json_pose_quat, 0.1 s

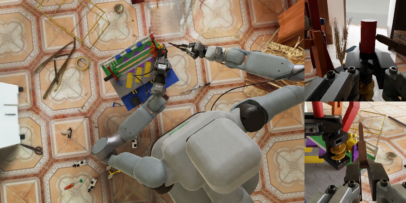R 440 -225 457, 75 56 -34, 63 -77 13, 10. L 466 -149 472, 74 -67 0, -67 -74 1, 15. Camera 223 91 1533, 4 -3 -100, -56 -83 0
{"right": {"position": [0.440, -0.225, 0.457], "rotation": [0.144, -0.758, -0.311, -0.555], "gripper": 0.010}, "left": {"position": [0.466, -0.149, 0.472], "rotation": [0.257, 0.662, -0.249, 0.659], "gripper": 0.015}}

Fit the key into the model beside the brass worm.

{"right": {"position": [0.442, -0.226, 0.454], "rotation": [0.095, -0.729, -0.357, -0.577], "gripper": 0.000}, "left": {"rotation": [0.257, 0.661, -0.248, 0.660], "gripper": 0.012}}
